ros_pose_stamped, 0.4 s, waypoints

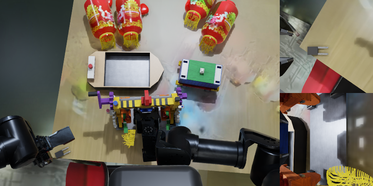R 353 -2 114, 67 4 -74, -6 100 0, 50. L 186 367 103, -3 9 -100, -89 -45 -1, 43. Camera 155 20 1162, 24 0 -97, 0 -100 0
right_pose: {position: {x: 0.3531, y: -0.0024, z: 0.1137}, orientation: {x: -0.028, y: 0.932, z: 0.013, w: 0.362}}
right_gripper: {position: 0.0499}
left_pose: {position: {x: 0.1862, y: 0.3673, z: 0.1034}, orientation: {x: -0.852, y: 0.522, z: 0.039, w: 0.029}}
left_gripper: {position: 0.0430}

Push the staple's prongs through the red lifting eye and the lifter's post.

right_pose: {position: {x: 0.3531, y: -0.0023, z: 0.1138}, orientation: {x: -0.028, y: 0.932, z: 0.014, w: 0.362}}
right_gripper: {position: 0.0075}
left_pose: {position: {x: 0.1867, y: 0.3402, z: 0.0876}, orientation: {x: -0.852, y: 0.521, z: 0.038, w: 0.028}}
left_gripper: {position: 0.0429}
